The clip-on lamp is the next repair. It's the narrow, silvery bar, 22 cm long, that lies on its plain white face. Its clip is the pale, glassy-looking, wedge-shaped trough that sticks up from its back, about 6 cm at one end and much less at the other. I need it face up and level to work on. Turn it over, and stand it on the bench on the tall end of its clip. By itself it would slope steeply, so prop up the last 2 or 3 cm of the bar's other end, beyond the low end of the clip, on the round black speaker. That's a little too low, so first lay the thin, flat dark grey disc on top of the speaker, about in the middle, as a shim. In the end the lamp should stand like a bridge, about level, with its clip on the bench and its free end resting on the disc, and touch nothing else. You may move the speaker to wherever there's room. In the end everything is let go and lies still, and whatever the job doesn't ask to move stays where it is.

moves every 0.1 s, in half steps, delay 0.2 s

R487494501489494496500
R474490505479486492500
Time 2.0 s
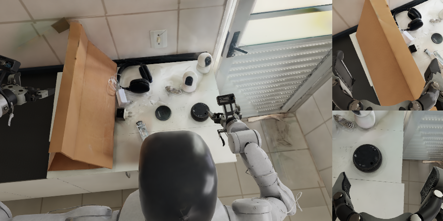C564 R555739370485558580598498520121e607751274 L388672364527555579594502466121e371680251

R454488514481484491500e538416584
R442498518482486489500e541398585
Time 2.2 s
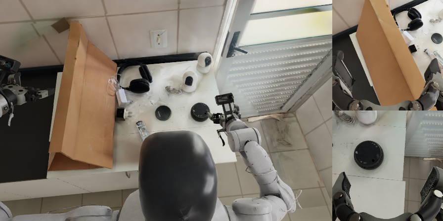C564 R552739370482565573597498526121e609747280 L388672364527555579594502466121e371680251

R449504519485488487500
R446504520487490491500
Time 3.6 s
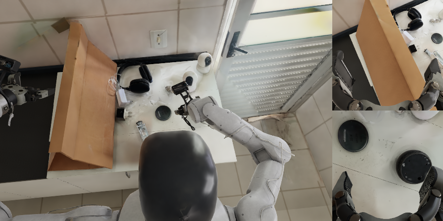C564 R515750377480587545589496546117e596720315 L388672364527555579594502466121e371680251

R452522515490492493500
R436530514486490493500
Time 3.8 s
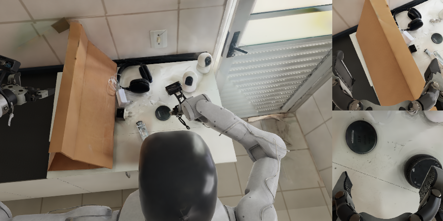C564 R510752378480589540587498549117e591717318 L388672364527555579594502466121e371680251

R457518506492494497500
R459522506491494495500e460472518
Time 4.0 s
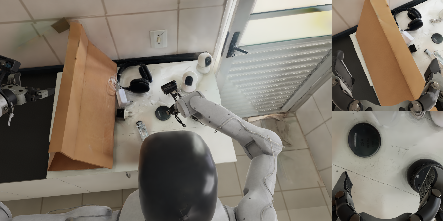C564 R504755380481592535585498552117e586716321 L388672364527555579594502466121e371680251

R456530509487492495500e450464521
R457526513490492492500
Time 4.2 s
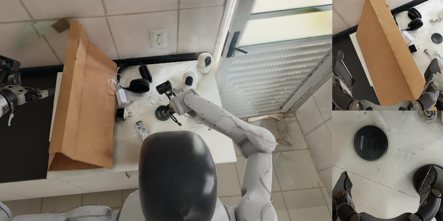C564 R501757380480592533585499553117e582715322 L388672364527555579594502466121e371680251

R465520509491492495500
R473514503492494497500
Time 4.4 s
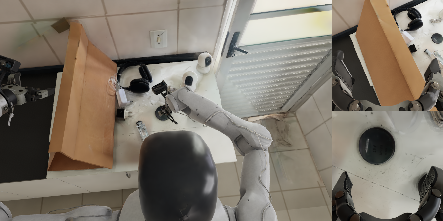C564 R497760380481594528583500556117e577712324 L388672364527555579594502466121e371680251

R484516503495498498500e479474507
R487518501495496498500e484470507
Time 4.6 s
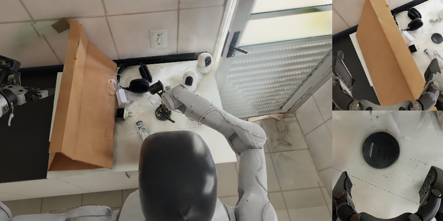C564 R493762381482595525581500558117e573711325 L388672364527555579594502466121e371680251

R494514507498496495500
R494512505
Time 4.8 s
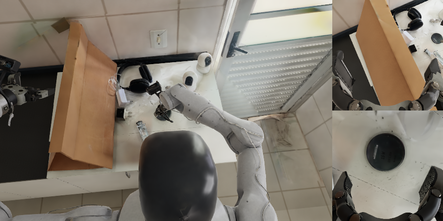C564 R491764381482596522581502559117e571709325 L388672364527555579594502466121e371680251

R491510500497498497500
R492512501e484482503
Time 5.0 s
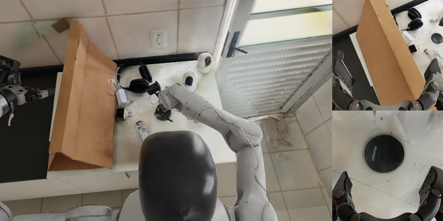C564 R491765382483596521580501560117e569708326 L388672364527555579594502466121e371680251

R491514500496498500500e486480504
R496508506498496496500
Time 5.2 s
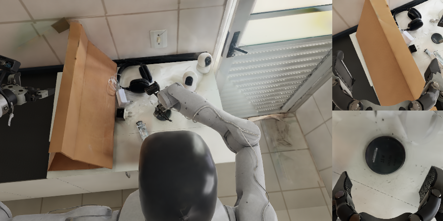C564 R490766381483597519580502560117e568707326 L388672364527555579594502466121e371680251

R498506505
hold
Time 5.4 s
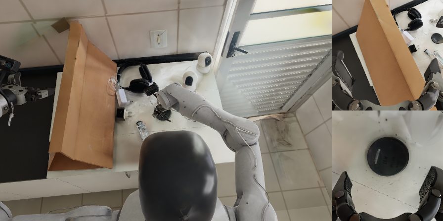C564 R489767381483597518579503561117e566706326 L388672364527555579594502466121e371680251

hold
hold
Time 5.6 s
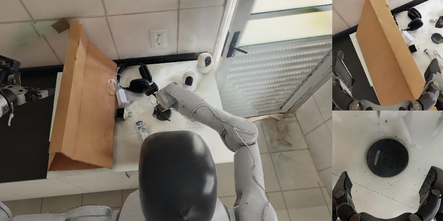C564 R489768382484597517579502561117e565705326 L388672364527555579594502466121e371680251

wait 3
R500514500
R500528500
R502534499
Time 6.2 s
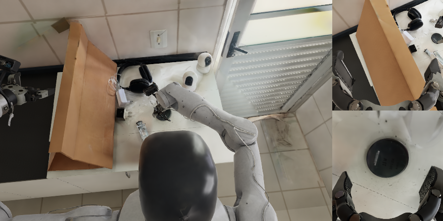C564 R489768382484597517579502562117e565706326 L388672364527555579594502466121e371680251

R501524497
R501518497
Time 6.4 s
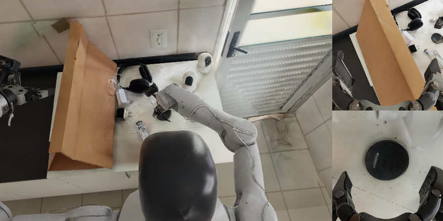C564 R489771382484597518579502562117e565707326 L388672364527555579594502466121e371680251

R499518498e498494501
R502520499e498492501
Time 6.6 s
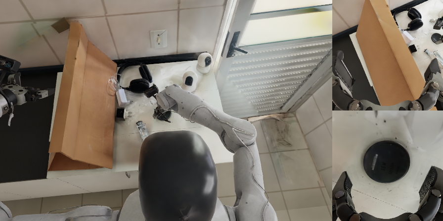C564 R489773382484597518579502562117e565707326 L388672364527555579594502466121e371680251

R503514503
R501506502
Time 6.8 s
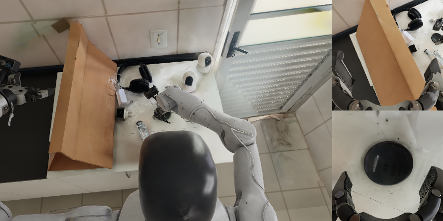C564 R489775382484597517579502562117e565707326 L388672364527555579594502466121e371680251

R500508500
R500514500
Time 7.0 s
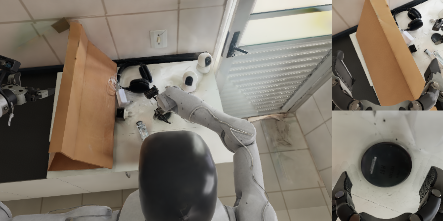C564 R489776382484597517579502562117e565707326 L388672364527555579594502466121e371680251

R499516498
R498510496498500501460
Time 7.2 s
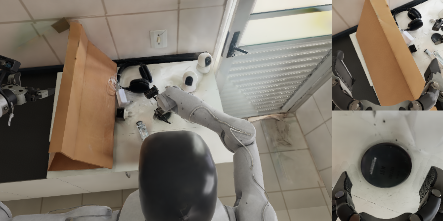C564 R489776382484597518579502562117e564707326 L388672364527555579594502466121e371680251

R499506498500500500460
R499504498500500500460
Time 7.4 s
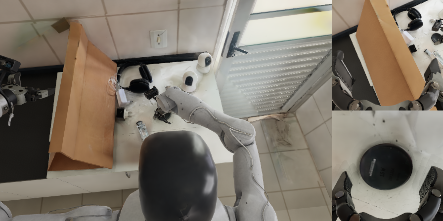C564 R489777382484597517579502562110e564707326 L388672364527555579594502466121e371680251

R501504497500500500470
R504506498500502500475
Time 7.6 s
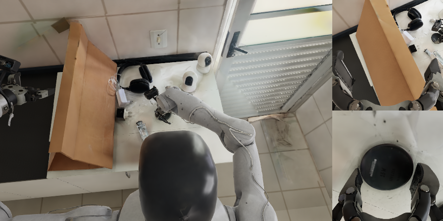C564 R489777382484597517579502562082e564708326 L388672364527555579594502466121e371680251

R504506498500502500475
R504506498497500499475e498494501
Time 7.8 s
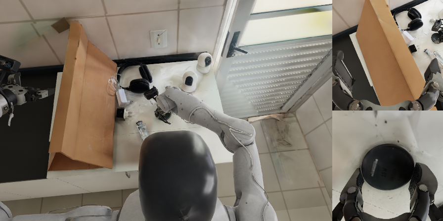C564 R489777382484597518579502562080e564708326 L388672364527555579594502466121e371680251

R504506498e498494501
R504506498
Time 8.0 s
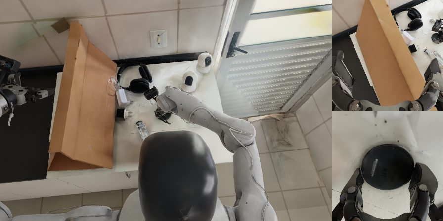C564 R489777382483597518579502562080e564707326 L388672364527555579594502466121e371680251

R502506499
R502504499
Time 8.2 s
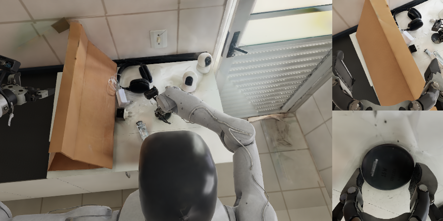C564 R489777382484597517579503562080e564707326 L388672364527555579594502466121e371680251

R504506498
R504506498
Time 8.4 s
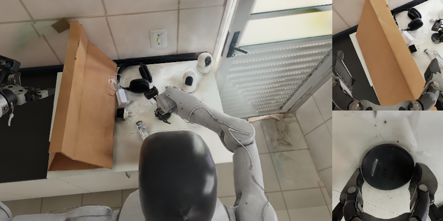C564 R489777382484597517579502562080e564707326 L388672364527555579594502466121e371680251

R504504498
R504504498
R504506498
R504506498
R504504498
R504504498
R504506498
R510480498
R514452498
R538428502503496501490
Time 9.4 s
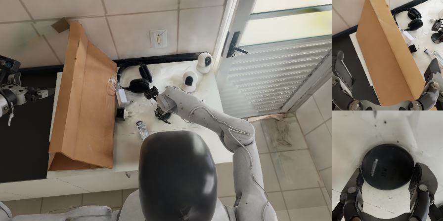C564 R489777382484597517579502562080e564706326 L388672364527555579594502466121e371680251

R559418504503492503490
R572436504503494501490
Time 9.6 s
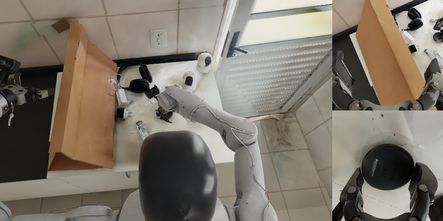C564 R492772381485598516578502562080e567704326 L388672364527555579594502466121e371680251

R570454503503496501490
R564466500501494502490
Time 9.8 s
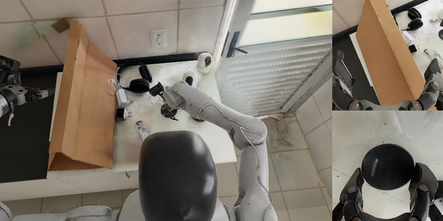C564 R498766381484597516576502565080e574701326 L388672364527555579594502466121e371680251

R566472501e556470483
R571476501501496502490e557468481
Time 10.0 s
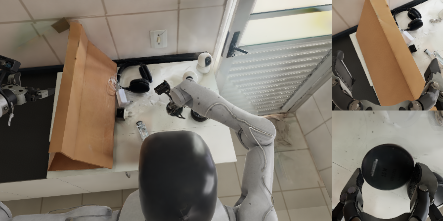C564 R507762381483597516574502567080e581698324 L388672364527555579594502466121e371680251

R574480504502494499490
R572486503502496499490
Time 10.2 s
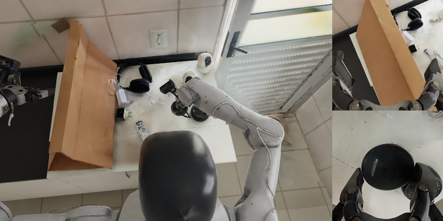C564 R512760381482597515574503568080e586696323 L388672364527555579594502466121e371680251

R568492500500496500490
R559494499500496500490
